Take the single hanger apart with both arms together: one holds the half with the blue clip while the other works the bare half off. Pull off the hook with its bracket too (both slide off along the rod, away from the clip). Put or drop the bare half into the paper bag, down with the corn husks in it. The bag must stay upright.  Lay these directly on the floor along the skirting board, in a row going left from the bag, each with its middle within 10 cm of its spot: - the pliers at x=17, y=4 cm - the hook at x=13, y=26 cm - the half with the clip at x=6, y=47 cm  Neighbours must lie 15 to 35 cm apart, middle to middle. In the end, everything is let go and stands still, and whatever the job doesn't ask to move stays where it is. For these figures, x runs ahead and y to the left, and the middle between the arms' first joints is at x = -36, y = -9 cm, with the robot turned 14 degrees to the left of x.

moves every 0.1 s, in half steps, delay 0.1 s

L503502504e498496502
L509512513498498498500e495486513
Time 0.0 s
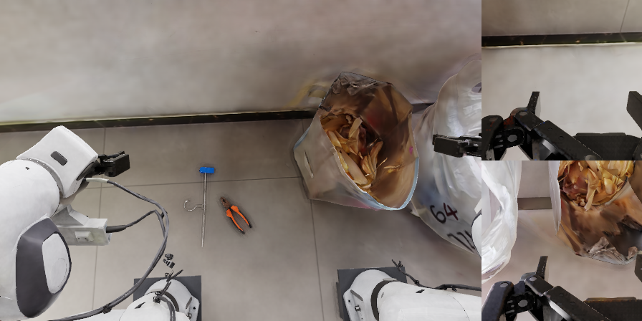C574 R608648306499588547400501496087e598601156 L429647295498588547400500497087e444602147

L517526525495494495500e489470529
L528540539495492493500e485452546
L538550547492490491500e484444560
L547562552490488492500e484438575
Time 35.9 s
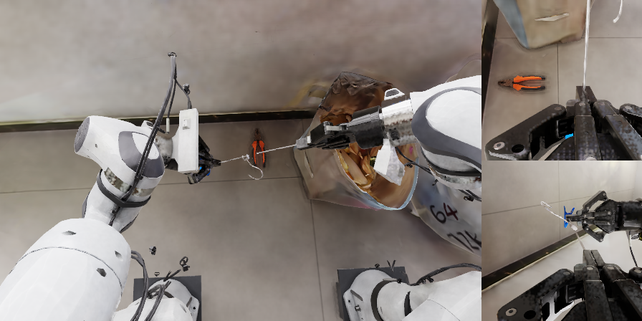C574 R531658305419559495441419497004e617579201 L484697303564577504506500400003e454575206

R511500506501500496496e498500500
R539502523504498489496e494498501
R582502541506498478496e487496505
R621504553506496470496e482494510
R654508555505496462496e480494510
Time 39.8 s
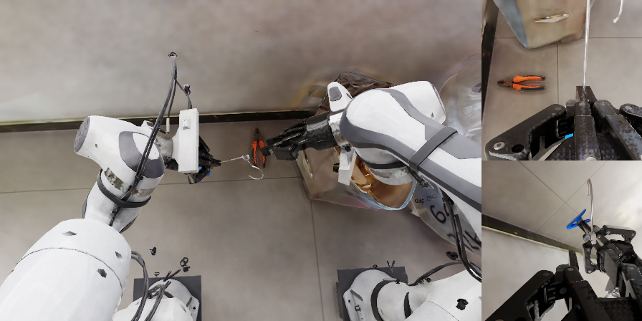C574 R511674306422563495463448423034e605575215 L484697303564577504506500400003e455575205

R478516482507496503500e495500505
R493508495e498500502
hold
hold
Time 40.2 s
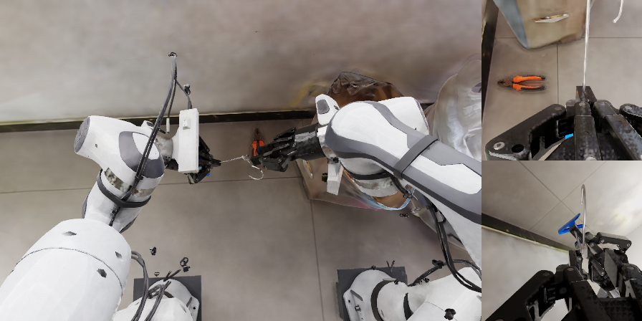C574 R508676303421562496465450421034e604575216 L484697303564577504506500400003e455575205

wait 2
R488510500
R477518498
R473522499
R480516502
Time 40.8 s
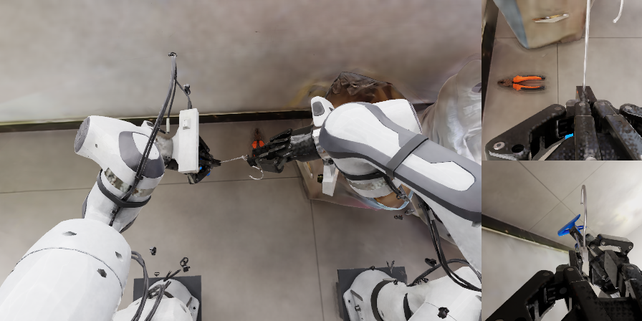C574 R504679303422562496464449421034e602575218 L484697303564577504506500400003e455575205

R486510503
R488510500
R485510499
R486510501
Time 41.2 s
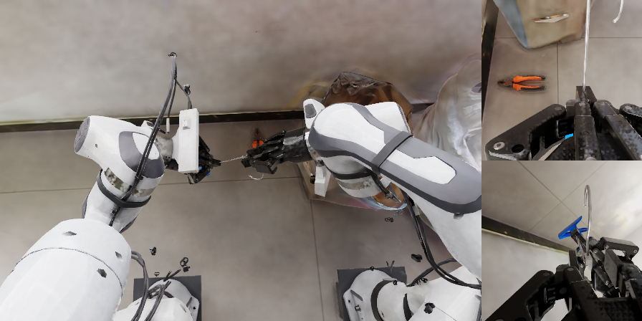C574 R502681303421562496464449421034e599575220 L484697303564577504506500400003e455575205

R488510500
R492508502
R496502501
hold
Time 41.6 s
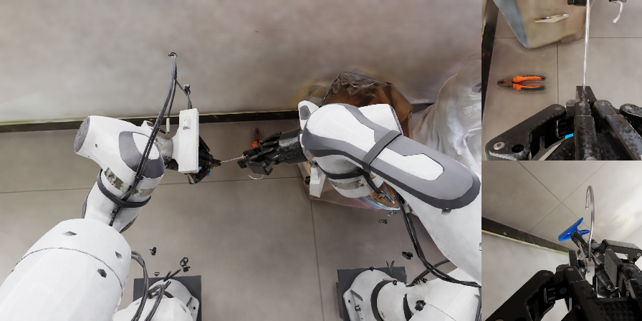C574 R500682303421562496464450421034e598575221 L484697303564577504506500400003e455575205

hold
hold
R500502500500500500466
R498502500500500500466
R498502498500500500469
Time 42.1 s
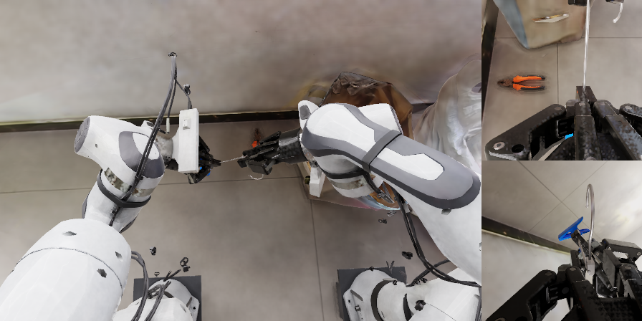C574 R500682303421562496464449421021e598575222 L484697303564577504506500400003e455575205

R498502500500500500479
R498500500500500500488
R497500496500498500493
R504494497500498500493
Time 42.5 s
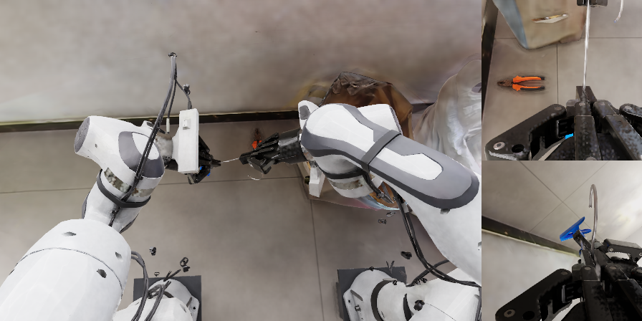C574 R500682303422562496464450421007e598575221 L484697303564577504505500400003e455575205

R510490498500498500493
R529476500
R543464500 L496502501
R537470501 L490506500
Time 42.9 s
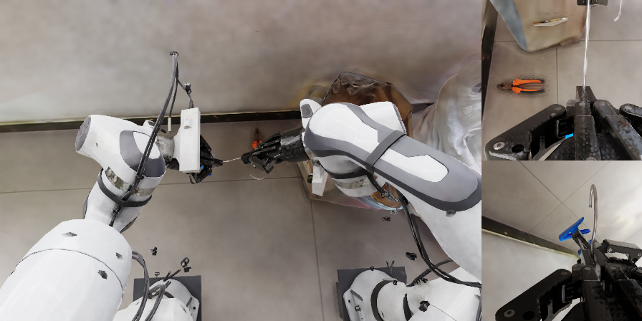C574 R503680303422562495465450421007e600575220 L487695303565576503504500400003e455575205

R521482502 L478514500
R501502496 L499504496
R498508500 L504496501
R501500504
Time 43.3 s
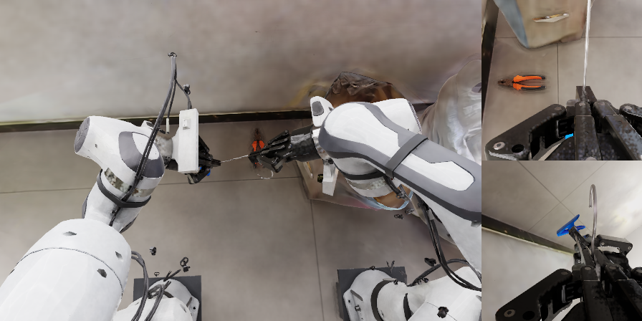C574 R506678303422562495465450421007e603575217 L484697303563577504506501400003e455575205

hold
hold
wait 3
R496508503 L477520509499500504497
R493514505 L456540517498500509497
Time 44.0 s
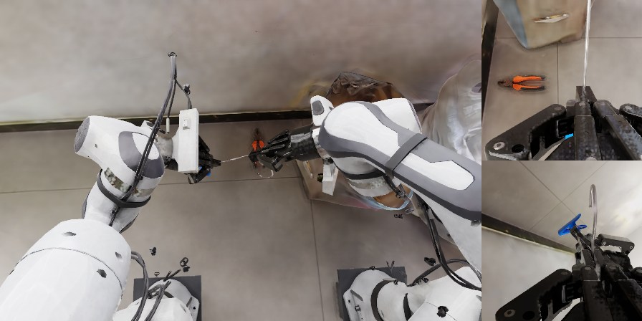C574 R506678303422562496465450421007e602575218 L483698303563578504506500400003e454575208

R489520508 L444554524498500513497
R491512508 L467534519499500506497
R486520511505496495493 L471528516502500508497
R480530514512490489493 L460536516500500510497
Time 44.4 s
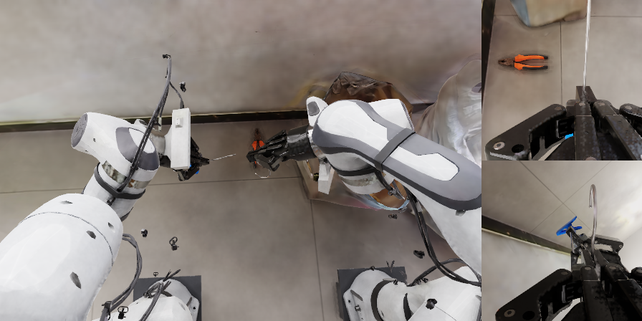C574 R504681305422563496465451420007e598575221 L474706307558582503506500400003e450576217

R473544518515488485493 L445552521498500513497
R482530514508492490493 L465536517499500506497
R483532516509492492493 L467530519502500508497
R478544521512490489493 L461536518500500510497
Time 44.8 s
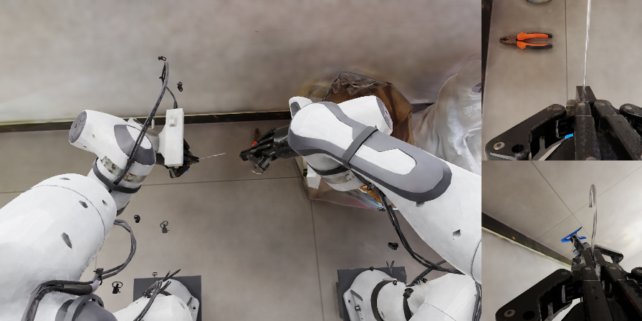C574 R500688307428569496467460414007e592576227 L466714310552585503506500400003e447576224

R466562525515488485493 L447552521498500513497
R473542518510492490493 L465536517499500506497
R477534519509494492493 L467530517501502506497
R480540520512490489493 L461536518500502510497
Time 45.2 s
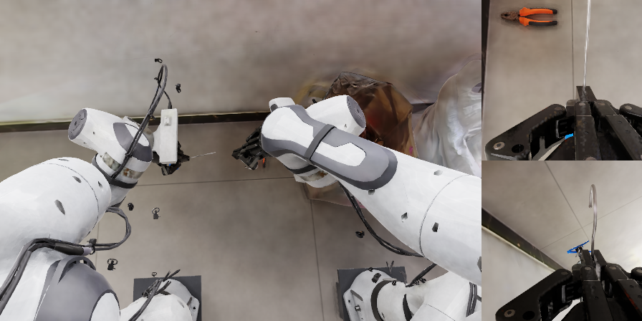C574 R495698311434575497471471409007e582579235 L457721313546589503506500400003e442579233

R466564525515488485493 L445552523498500513497
R473544518508492490493 L467538517499500506497
R477534519509492492493 L469530516500500508497
R480538520512490489493 L461534518500500510497
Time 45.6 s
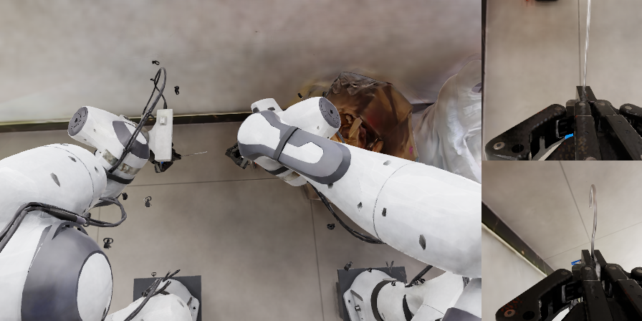C574 R490708315441581499476481405007e573583241 L449729316540592502505500400003e438582241

R466562525515488485493 L447552523498500513497
R473546516510492490493 L467538517499500506497
R477534519509494492493 L467532517500500508497
R480538522510490490493 L461534518500500510497
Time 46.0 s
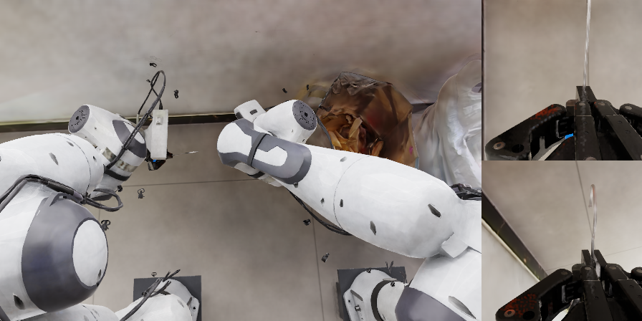C574 R485717319448585503481491402007e564589246 L440737319534594502506500400003e435586248

R468562525513488485493 L447552521498500513497
R473548518510494490493 L467538517500500508497
R477534519511494492493 L469530518500500508497
R478538521512490489493 L461534518500500510497
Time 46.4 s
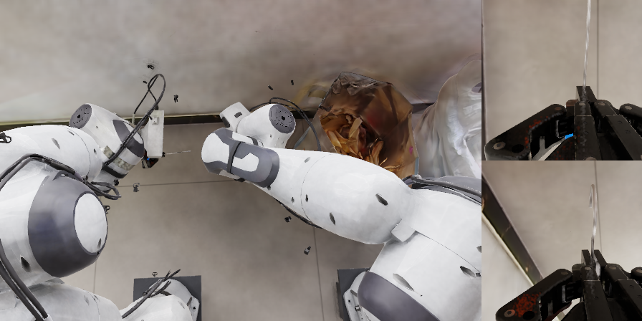C574 R480727322455589507487501401007e556595250 L432745323527596501505500400003e432591255

R468562525513488485493 L445552521500500512497
R475548517508494490493 L464540515500500508497
R477534519508494490493 L471532518499500506497
R478536523512488489493 L463534520500500508497
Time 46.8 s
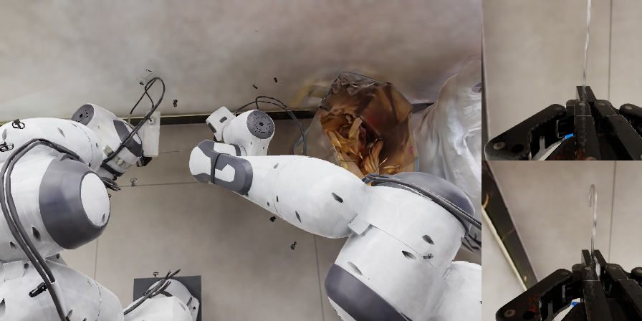C574 R476736326462592511495510401007e548604252 L424753326521598501505500400003e430597261

R466562525513488485493 L445552523498500513497
R475550515510494490493 L466540515500500508497
R477536519510494490493 L471530518500500508497
R478536523510490488493 L461534518500498510497
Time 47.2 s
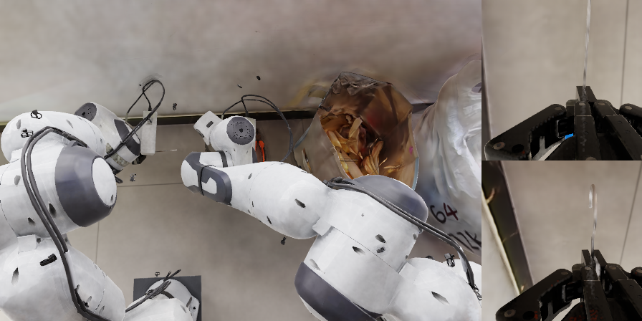C574 R471746329468593516502518402007e540612252 L416760329515599500505500400003e429603267

R469562527513488485493 L445554521498498513497
R477550517510494490493 L469542516500500508497
R477538519511494492493 L471534516502500508497
R476538523510490488493 L460536516500500510497
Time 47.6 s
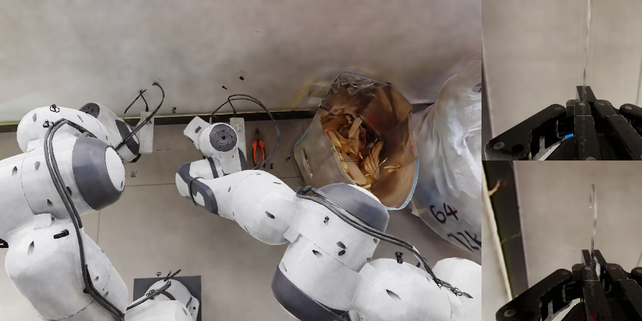C574 R466755333475594522511526404007e533623250 L408768332508600500506500400003e429610273

R467560527513488485493 L447556519498500513497
R477548517510494490493 L469542516500500508497
R479540516510494490493 L480538512
R480540522510490488493 L477544507500500502497
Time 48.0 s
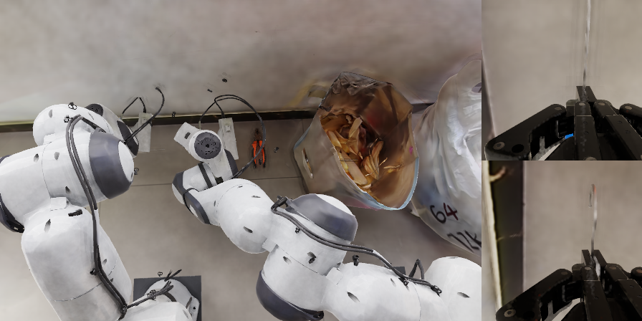C574 R460765337481594529521533408007e526638247 L400776335501600500506500400003e428620278

R470564524513488485493 L463566509501500504497
R473570516510492490493 L475558509
R480554512505498495493 L491534506
R486538511502500498493 L496518503
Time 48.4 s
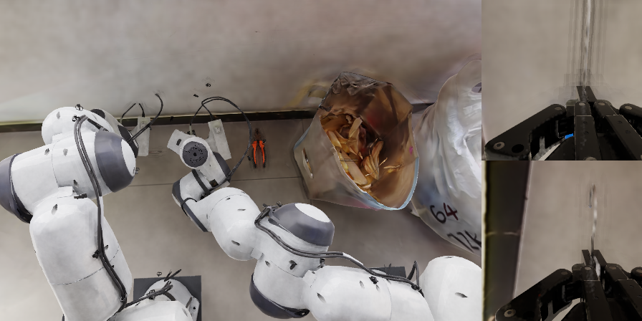C574 R455777340486593535529537412007e523651246 L394787335499600500506500400003e425628281

R490532510502498498493 L496518501
R491530506 L496520501
R495524503 L499510504
R497518505 L503504504
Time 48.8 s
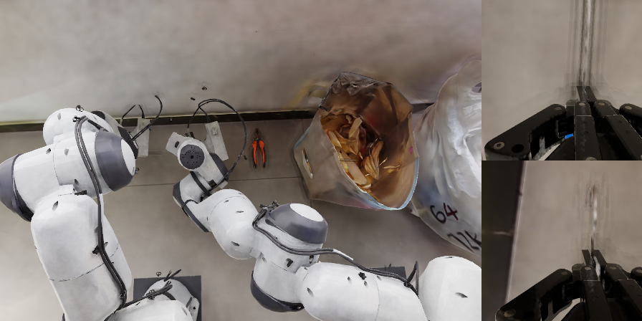C574 R453783341487592536531538413007e523659247 L393789335499600500506500400003e425630282

R496516503 L502502502
R498516502 L502504502
R498516502 L502504502
R498516502 L502504502
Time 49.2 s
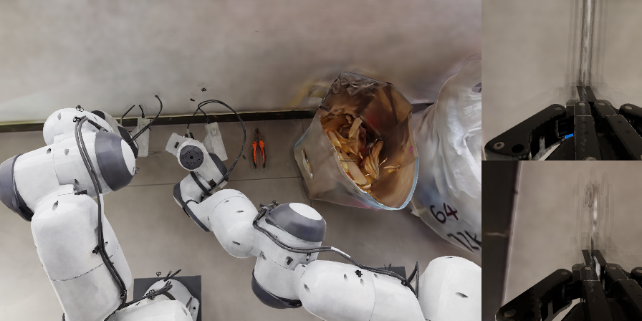C574 R453786342487593536531538413007e523662247 L393790335499600500506500400003e424630282

R498514500
R500508502
hold
hold
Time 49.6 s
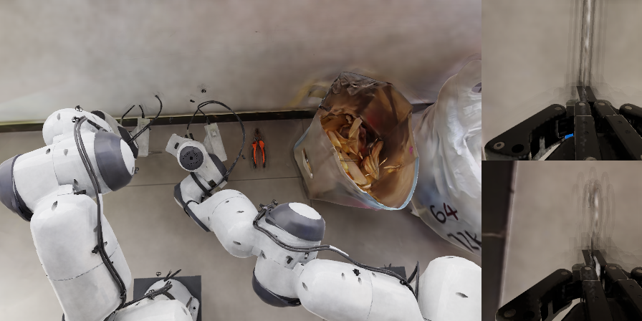C574 R452787342487593535530538413007e524664248 L393790336500600500506500400003e424630282

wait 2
R500502502500500498521 L502500500500500500525
R500502500500500498521 L502500500500500500525
R500500500500502500520 L500498500500500500523
R500498500500500500511 L498496500500500500514
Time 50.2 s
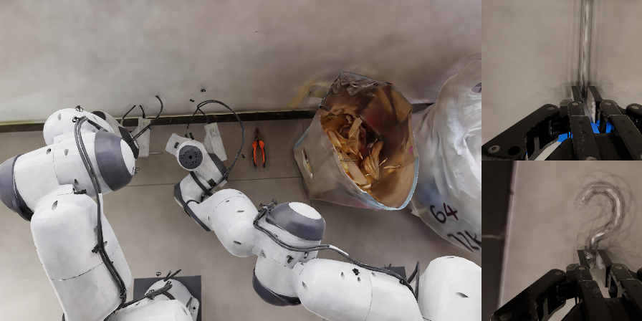C574 R452788342487593535530537412025e524663248 L394790336500600500506500400022e424630282

R503484495 L498482498498500500506
R506472489 L500468498
R507444476 L500436498
R510426467 L501416496
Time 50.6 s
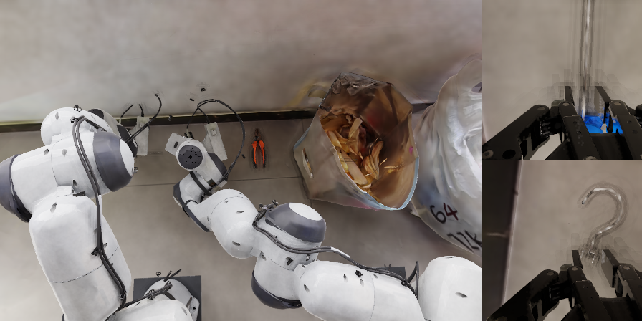C574 R453782340487593535531537413028e523657246 L393785336500600500505500400027e425625280

R515414462 L503402493
R517410462 L502400491
R514448477 L500442492
R508486490 L500482492
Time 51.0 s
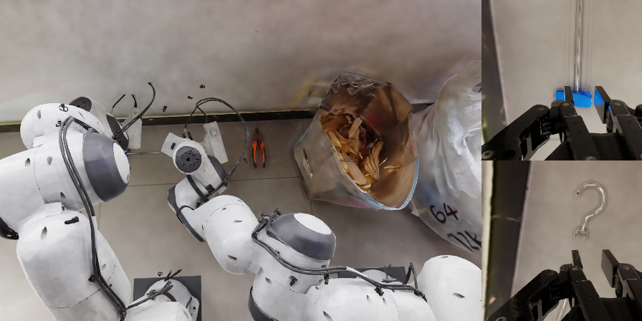C574 R455765333487593535531537412028e522643240 L393766336500600500505500400027e428614275

R505512503 L499510496
R499506504
R494496499 L502492502
L502494498
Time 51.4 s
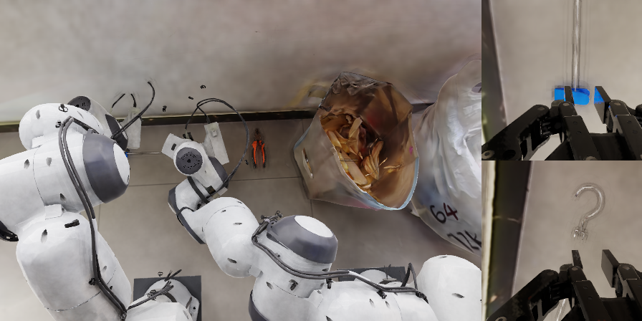C574 R455766334487593535531537412028e522641239 L393768336500600500505500400027e429613274

R504502499 L501498496
hold
hold
hold
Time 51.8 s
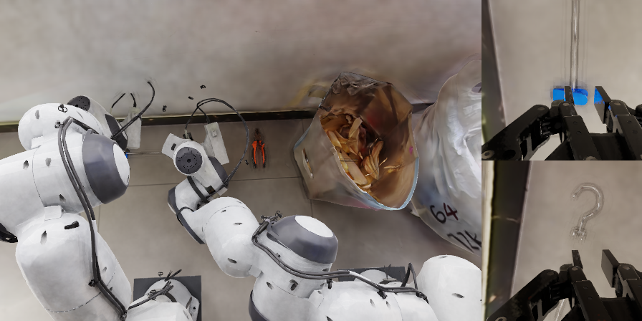C574 R455767334488593535531537412028e522641239 L394767335499600499506499400027e429612274

hold
hold
hold
hold
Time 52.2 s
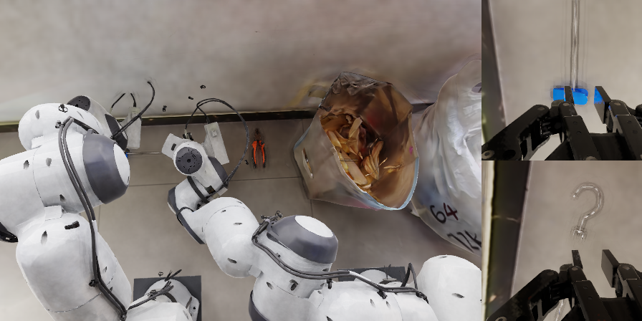C574 R455767334488593535531537412028e522641239 L393767336499600499506499400027e429612274

hold
hold
hold
hold
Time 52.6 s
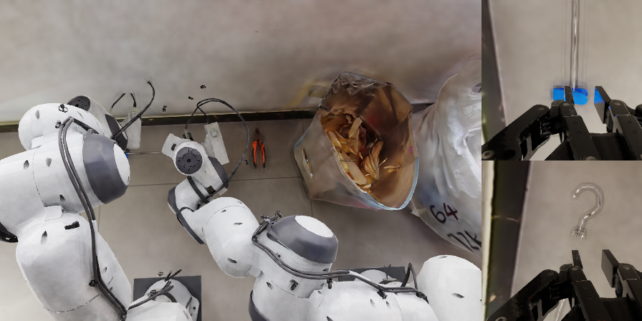C574 R455767334488593535531537412028e522641239 L393767335499600499506500400027e429612274

hold
hold
hold
hold
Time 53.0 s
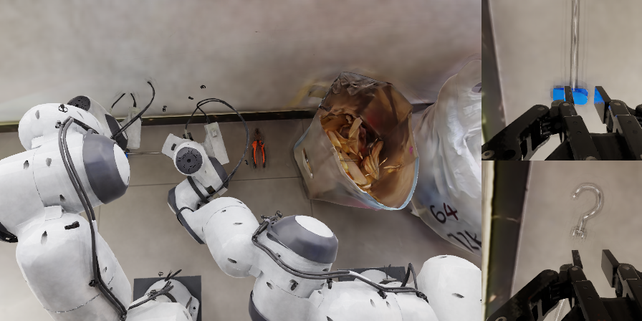C574 R455767334488593535531537412028e522641239 L393767335499600499506500400027e429612274

done
